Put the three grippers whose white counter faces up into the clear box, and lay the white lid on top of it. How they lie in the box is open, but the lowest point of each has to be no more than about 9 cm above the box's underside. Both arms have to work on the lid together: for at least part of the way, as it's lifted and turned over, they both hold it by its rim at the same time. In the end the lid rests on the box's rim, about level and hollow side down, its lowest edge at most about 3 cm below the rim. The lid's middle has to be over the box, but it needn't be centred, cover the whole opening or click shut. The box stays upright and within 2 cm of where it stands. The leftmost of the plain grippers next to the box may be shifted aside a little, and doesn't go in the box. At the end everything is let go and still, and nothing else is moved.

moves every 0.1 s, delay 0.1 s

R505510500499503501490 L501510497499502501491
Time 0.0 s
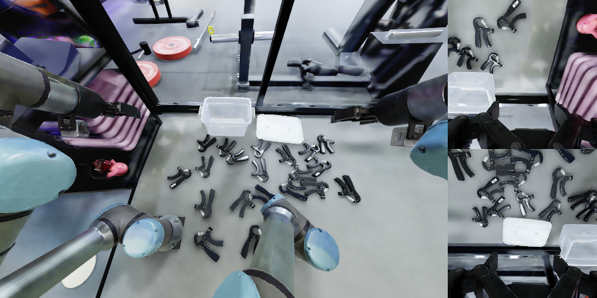C561 R594584317504587549400500508087 L410582328502586550400499506088

R509520499497506502490 L502520494497505501491
R519541498494512503491 L505541488494510503491
R525554498492515504500 L507554485492513503500
R530567498491518506500 L508568481490516505500
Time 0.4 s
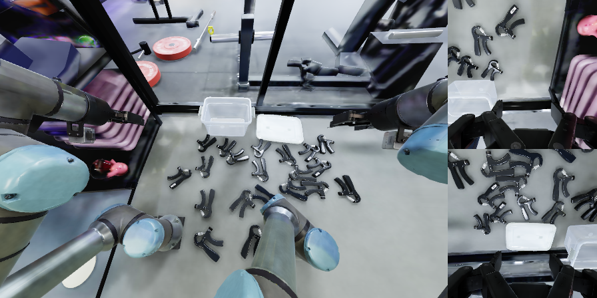C561 R599593317506589544402498518077 L411591325504589546401497514079

R531569498491519506500 L509570480490517505500
R532571497491520506500 L508572479490517505500
R532571497491520506500 L509571480490517504500
R532571497490520506500 L509571480490517504500
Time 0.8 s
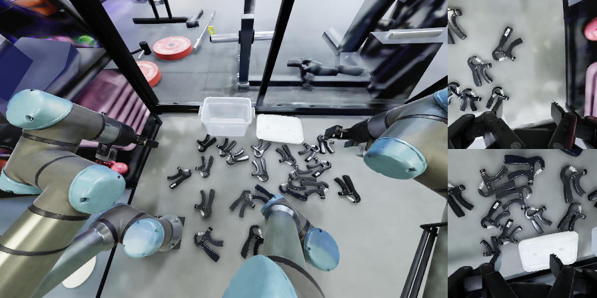C561 R610618316509594532409494541077 L414617318506594533406494535079

R533571497490520506500 L509571480490517505500
R532571497490520506500 L509572479490517505500
R531570497491520506500 L509572479489517505500
R531570497490520506500 L509572479489517505500
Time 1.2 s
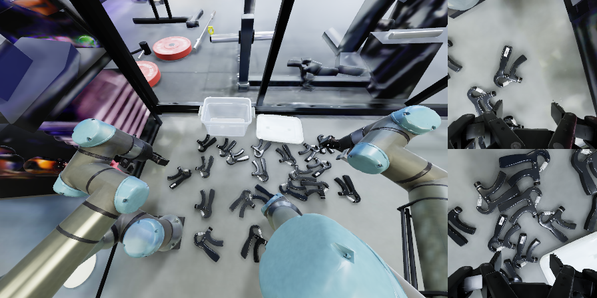C561 R621643315507598518422494563077 L417643311506598520416494554079

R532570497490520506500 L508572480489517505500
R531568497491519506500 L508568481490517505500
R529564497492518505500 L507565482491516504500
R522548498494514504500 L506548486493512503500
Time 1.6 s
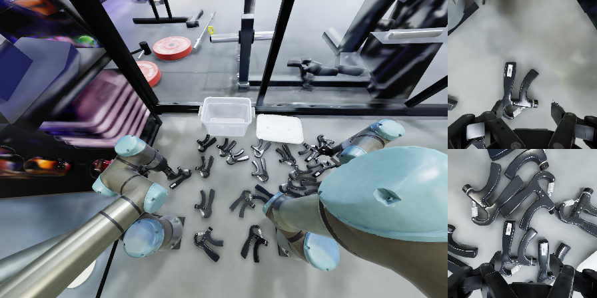C561 R632668314503600505440497580077 L420668303502600506430498571079

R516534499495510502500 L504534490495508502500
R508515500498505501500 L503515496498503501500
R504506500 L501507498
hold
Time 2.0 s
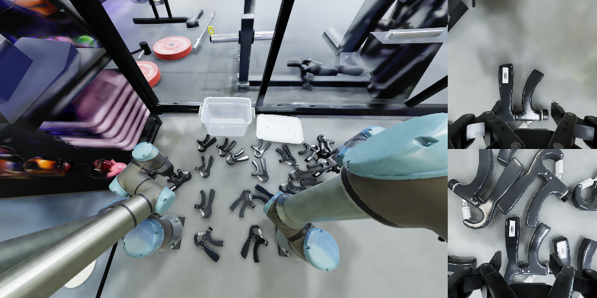C561 R637680313500600499450500587077 L421679300500600500437500578079

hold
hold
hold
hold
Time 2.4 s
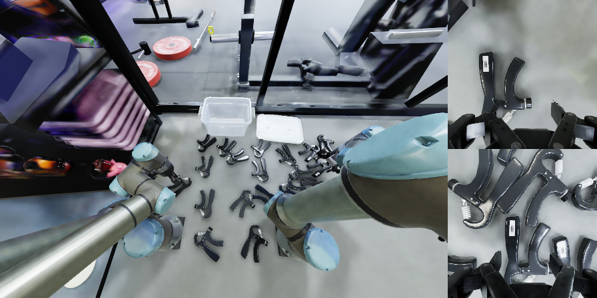C561 R637680313500600500450500587077 L422680300500600500437500578079

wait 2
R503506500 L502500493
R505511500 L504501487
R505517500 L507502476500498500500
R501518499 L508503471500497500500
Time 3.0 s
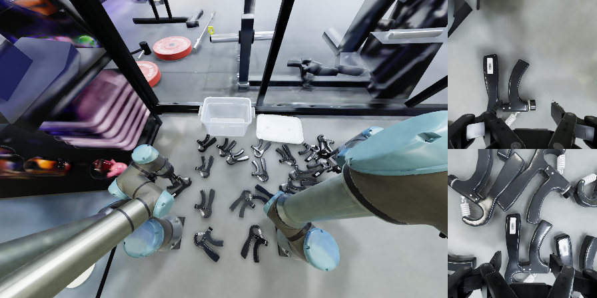C561 R639682314500600500450500587077 L422680297500600500437500577079

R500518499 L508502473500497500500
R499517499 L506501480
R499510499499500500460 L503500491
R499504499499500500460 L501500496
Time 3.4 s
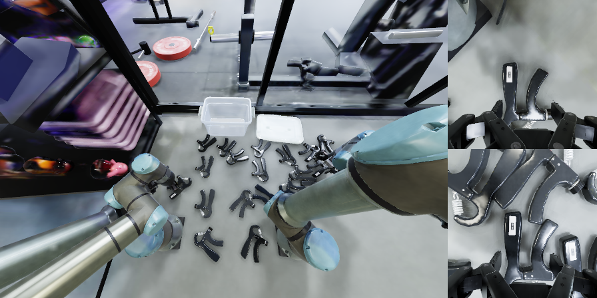C561 R639687314500600500450500587077 L425680289500600500434500576079

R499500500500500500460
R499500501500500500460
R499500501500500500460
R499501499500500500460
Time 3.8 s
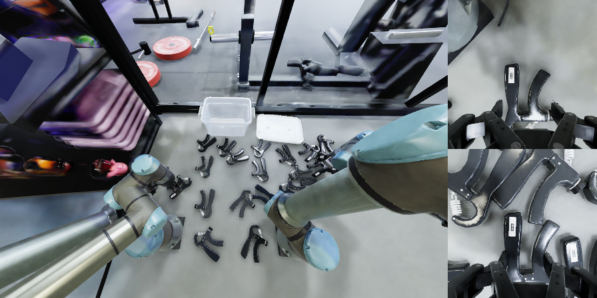C561 R639687314500600500451500587058 L425680288500600500434500575079

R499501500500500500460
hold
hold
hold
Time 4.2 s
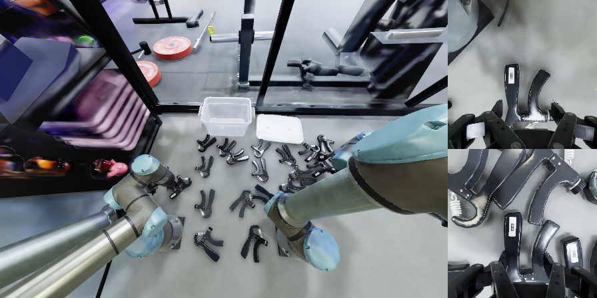C561 R639688314500600500451500587058 L425680288500600500434500575079

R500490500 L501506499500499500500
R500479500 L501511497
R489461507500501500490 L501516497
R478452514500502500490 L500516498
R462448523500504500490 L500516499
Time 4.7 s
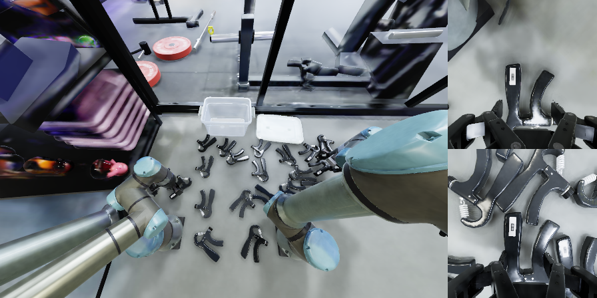C561 R637679315500600499451501587058 L425684287500600500434500575079

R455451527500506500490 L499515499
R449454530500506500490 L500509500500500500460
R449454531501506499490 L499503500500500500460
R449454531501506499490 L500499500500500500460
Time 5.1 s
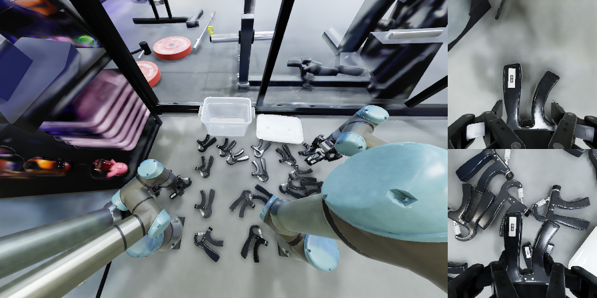C561 R621662324499600499457501590058 L425689287500600500434500575072

R448454531501506500490 L500499500500500500460
R447457531500506500490 L501499501500500500460
R445460532500506500490 L500499501500500500460
R443466534500507500490 L500500501500500500460
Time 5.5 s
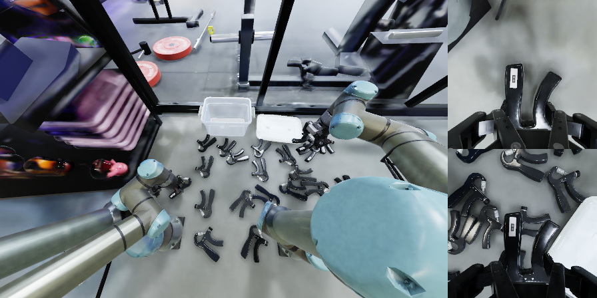C561 R601646336500600499464500593058 L425688287500600500434500575059

R442470534500507500490
R440476535500508500490
R438479536500507500490
R437486537500508500490
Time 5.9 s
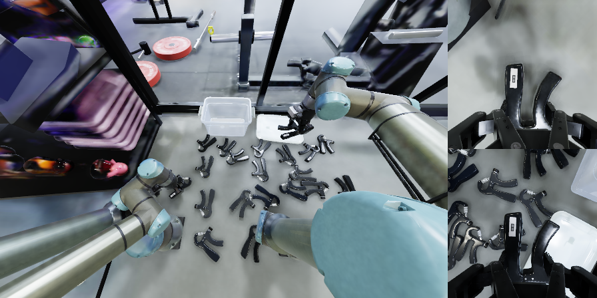C561 R580635348500600499473500596058 L425688287500600500434500575059

R436490538500507500490
R436495538500508500490
R436497538500507500490
R435499537500508500490
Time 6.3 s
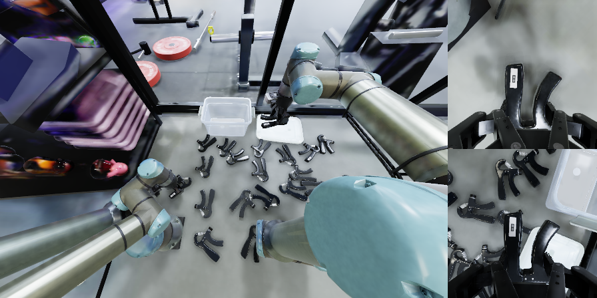C561 R557631362500600499482500598058 L425688287500600500434500575059

R435499537500508500490
R435499537500508500490
R435499538500507500490
R435499538500507500490
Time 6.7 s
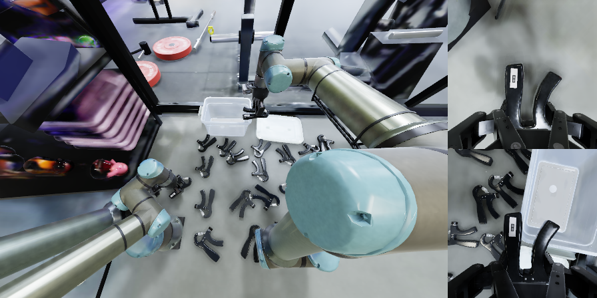C561 R534631376500600500491500600058 L425688287500600500434500575059

R435499538500507500490
R436502537500508500490
R437506537500508500490
R447526531500507500490
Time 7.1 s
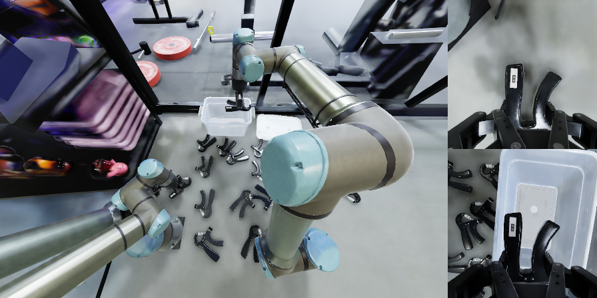C561 R511631390500600500501500600058 L425688287500600500434500575059

R456543525500505500490
R475561513
R487565507
R498570501
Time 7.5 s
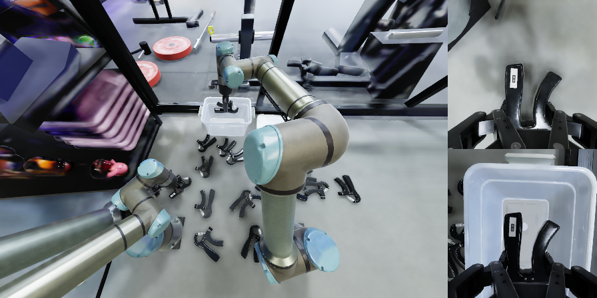C561 R497646398500600500506500600058 L425688287500600500434500575059

R499570500
R500567500
R500564499
R500548500
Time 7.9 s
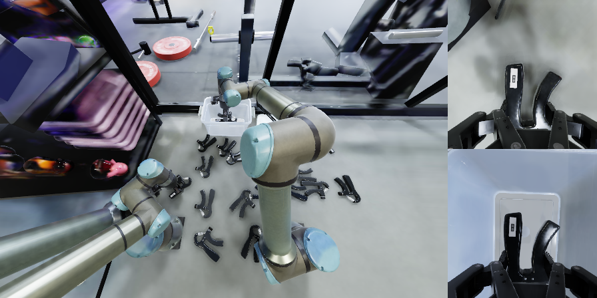C561 R496671398500600500506500600058 L425688287500600500434500575059

R500535499
R500523500
R500521499
R500512500500500500514
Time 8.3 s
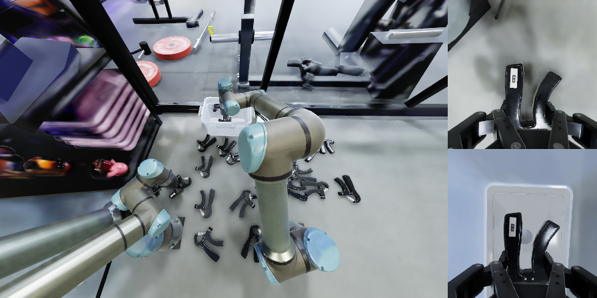C561 R496683398500600500506500600058 L425688287500600500434500575059

R500506499500500500514
R500502500500500500514
R500501500500500500510
R500501500
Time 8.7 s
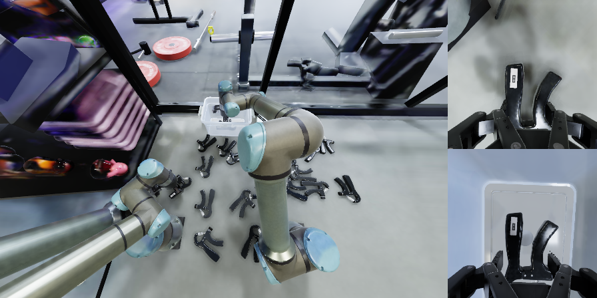C561 R496685398500600500506500600072 L425688287500600500434500575059

hold
hold
R500490500 L500489500
R500479500 L500478500
R500455500 L508458511500502500490
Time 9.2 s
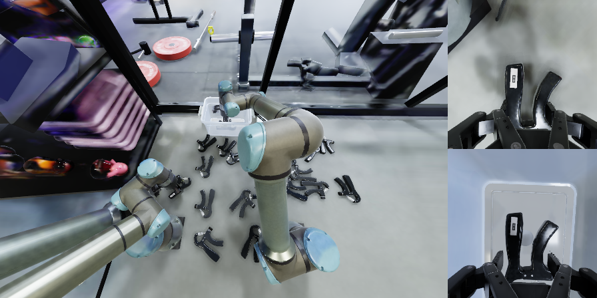C561 R496684398500600500506500600072 L425687287500600500434500575059

R500439501 L514448521500504500490
R500426501 L523442535500507500490
R500423501 L526444541500508500490
R501421500 L529446546500509500490
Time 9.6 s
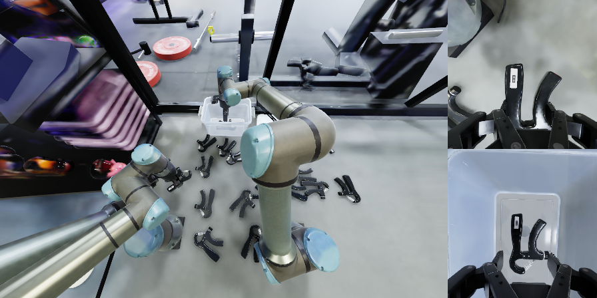C561 R496663398500600499506501600072 L430669295500600500438500579059

R502421500 L529446546500509500490
R520434492500497500500 L530449548500510500490
R539446485500494500500 L531451549500510500490
R560471475500491500505 L533457553500511500490
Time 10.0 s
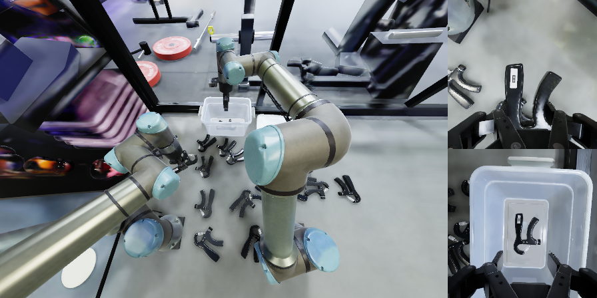C561 R500638396500600499504501600072 L441650312500600499448500585059

R567487473500490501505 L534460555500511500490
R571498471500489500505 L537468558500512500490
R571498472500489500500 L538472560501512500490
R571498471501489500500 L539481562500513500490
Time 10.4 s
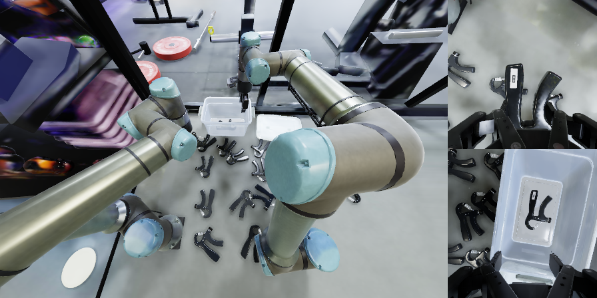C561 R523633386500600499491501600077 L454636332500600500461500592059

R572498471501489500500 L539485563500513500490
R571498471501489500500 L540492563500513500490
R571498471500489500500 L541495563500513500490
R571500471500489500500 L541497564500513500490
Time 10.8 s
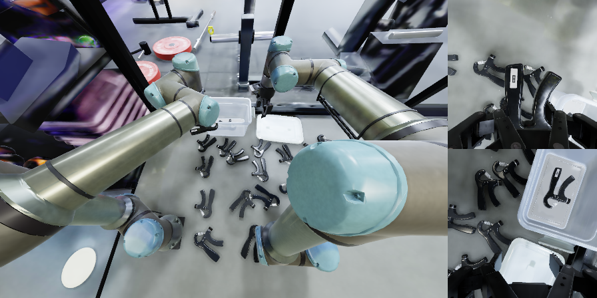C561 R548633376500600499477501597077 L469631355500600500476500597059

R571501470500489500500 L541497565500513500490
R570507471500489500500 L541498564500513500490
R570512471500489500500 L540499564500513500490
R568521472500489500500 L538511560500512500490
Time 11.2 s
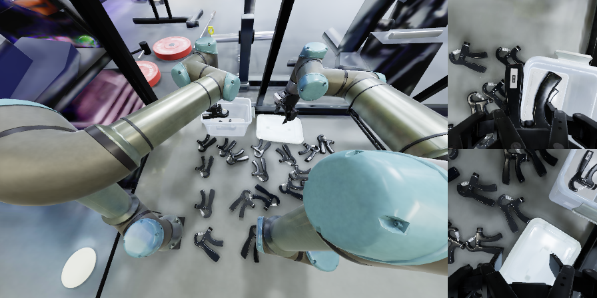C561 R573635365500600499464501593077 L484630379500600500493500600059

R566525472501489500500 L535522557500512500490
R563533474500490500500 L525545539500508500490
R560537475500491500500 L515558524500505500490
R556544476500491500500 L505570507
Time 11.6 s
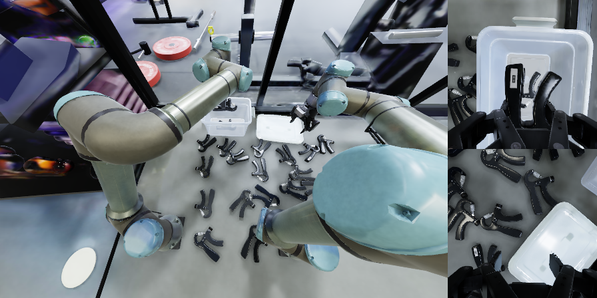C561 R597645356500600499451501587077 L495641397500600500506500600059

R554549476500492500500 L502570503
R552552478500492500500 L500567500
R552552479500492500500 L500564500
R549550479500492500500 L500549500
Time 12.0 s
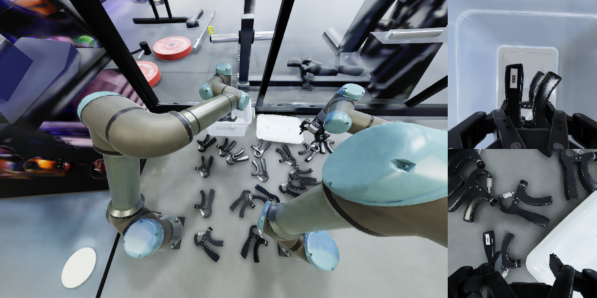C561 R616662347500600500442500582077 L496666398500600500507500600059

R546548480500493500500 L500536500
R534536485500495500500 L500522500
R525526489500496500500 L500519500
R511511494 L500511500500500500515
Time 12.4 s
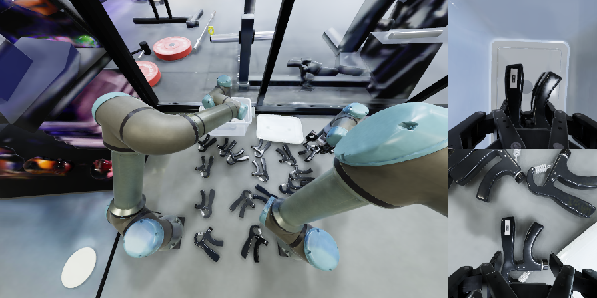C561 R631678341500600500436500577077 L496678398500600500507500600059

R505505497 L500505500500500500514
L500501499500500500514
L500500499500500500512
hold
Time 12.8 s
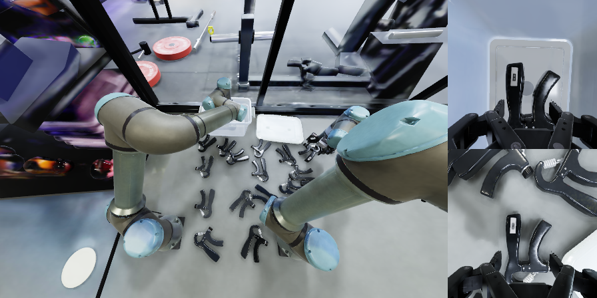C561 R633680340500600500435500576077 L496681398500600500507500600073

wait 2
R501505499
R502511499
R502517499
R501518500
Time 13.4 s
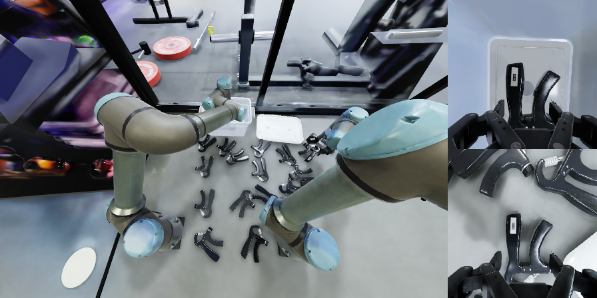C561 R633682340500600500435500576077 L496680398500600500507500600074

R500517500
R500515500
R500509499500501500460
R500503499500501500460
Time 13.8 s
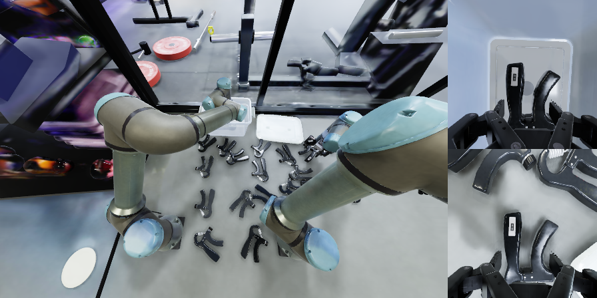C561 R633687340500600500435500576077 L496680398500600500507500600074

R500500499500501500460
R500499500500500500460
R500499500500500500460
R500499500500500500460
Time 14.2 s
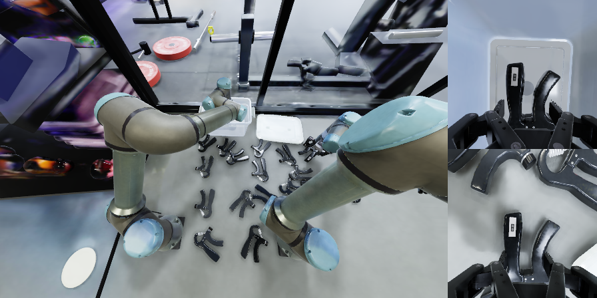C561 R633688340500600500435500576058 L496680398500600500507500600074

R501489500500500500460 L500489500
R501479500 L500479500
R490460505500502500490 L500456501
R478450510500503500490 L501441502
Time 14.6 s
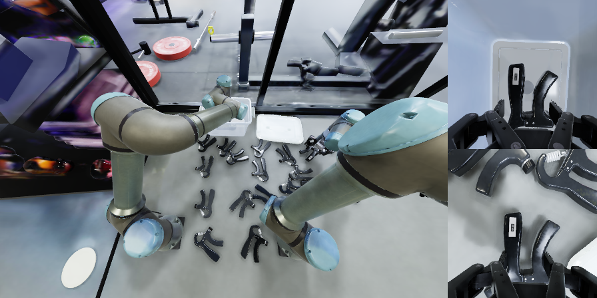C561 R633683340500600499436500577058 L496676397500600500507500600074

R462444517500506500490 L501427502
R455447520500507500490 L500425501
R449449522500508500490 L497424499501499497500
R448449522500508500490 L494425497501497495500
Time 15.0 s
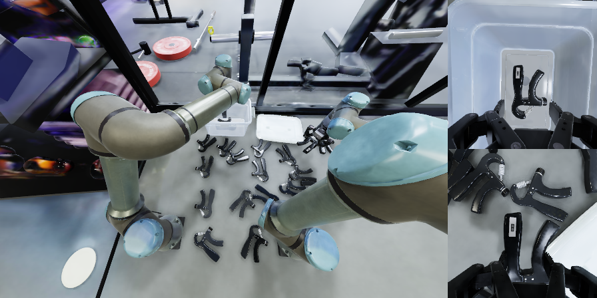C561 R620664346500600499442501581058 L496651398500600500506500600074

R447450523501508500490 L483438488503490486500
R446452524501508500490 L473451481505485479500
R443457525500508500490 L465468474507481473479
R440461525500509500490 L466475475507481472479
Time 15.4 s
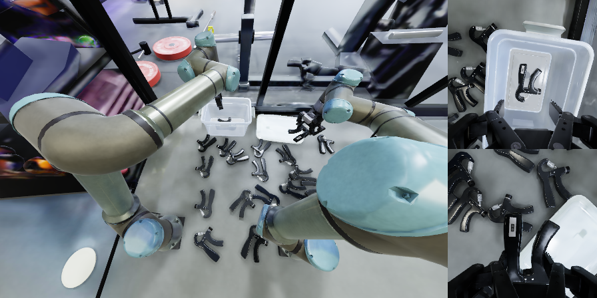C561 R601647354500600500450500587058 L489630393518598505493496600074

R437467526500510499490 L466481474507481472479
R435473527500510500490 L465481475507481472493
R433480528500511500490 L464481475507481473500
R432485529500511500490 L464480475506481473500
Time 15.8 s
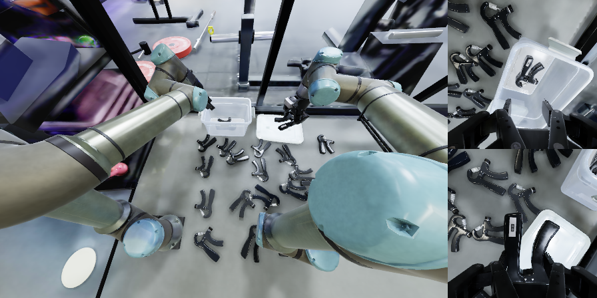C561 R579635363500600500462500592058 L477622383548585522468494594053

R430492529500511500490 L465480475506481473500
R430496529500510500490 L465480475507481472500
R430499528500511500490 L464480475507481472500
R430499529500511500490 L464480475507481472500
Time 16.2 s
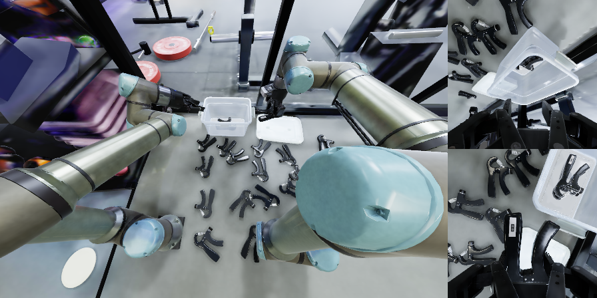C561 R554631374500600500475500597058 L464615374566562542445502584053

R430499529499511500490 L463480475506481473500
R430499529499511500490 L464481475506481473500
R429499529500511500490 L464481476506482474500
R429499529500511500490 L466483477506483475500
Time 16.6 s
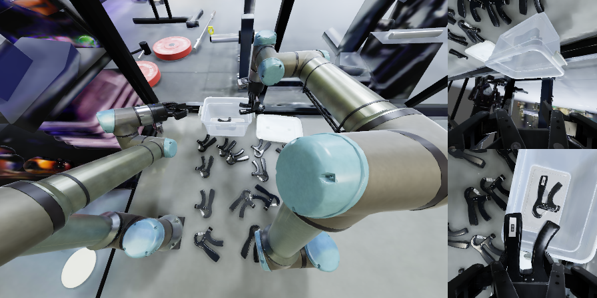C561 R529630385500600499489501599058 L451607365571534562430518569053

R430505528500510500490 L474488483504487481500
R432511527499510500490 L482492488503491487500
R445532521500508500490 L492497495501496494500
R457548517500507500490 L495500498501498498500
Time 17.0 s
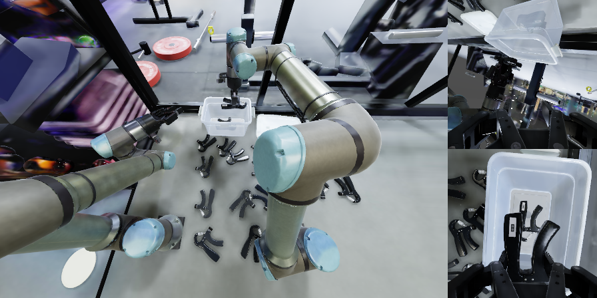C561 R505633395500600500502500600058 L443603359566514574426531560053

R478565508500503500490 L499501501
R489569503
R498568499
R498565499
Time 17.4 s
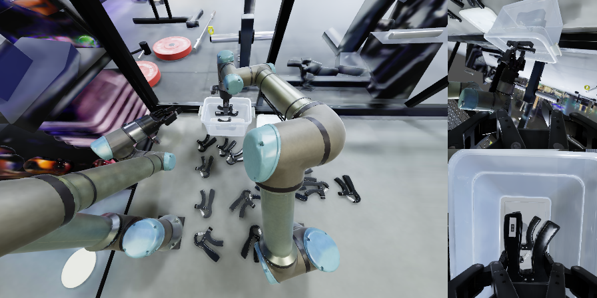C561 R497654398500600500507500600058 L442603359565514575426531559053

R498550499
R499537499
R499523499
R499521499
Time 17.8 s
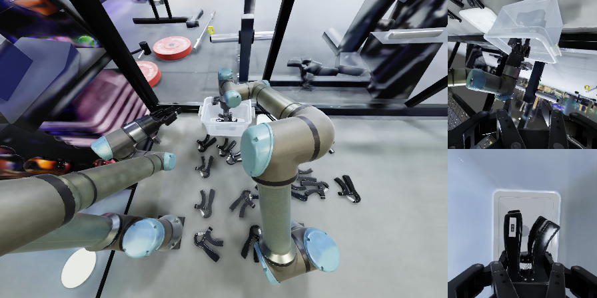C561 R497670398500600500507500600058 L442603359565514575426531559053

R499513499500500500514
R499507499500500500515
R499502499500500500515
R499501500500500500510
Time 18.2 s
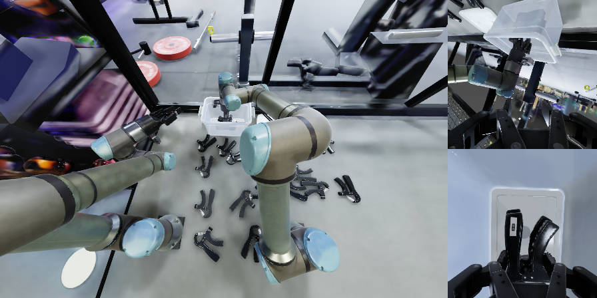C561 R497674398500600500507500600067 L442603359565514575426531559053

hold
hold
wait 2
R499491500
R499481500
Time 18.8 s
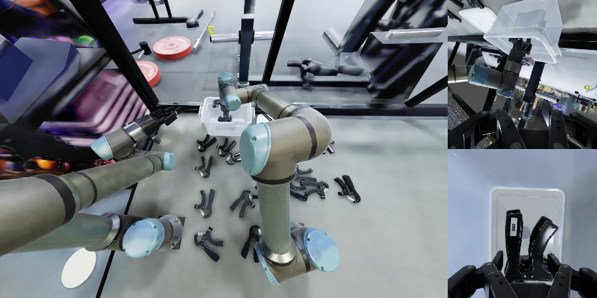C561 R497674398500600500507500600072 L442603359565514575426531559053

R500458499
R500442500
R500429500
R500427500
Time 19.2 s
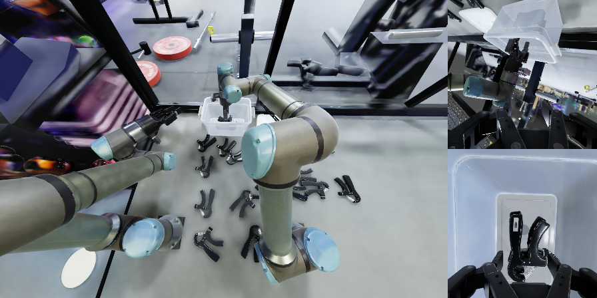C561 R497660398500600500507500600072 L442603359565514575426531559053

R511429499500504501500
R523433498499508501500
R547457496498516502460
R563477496498522502460
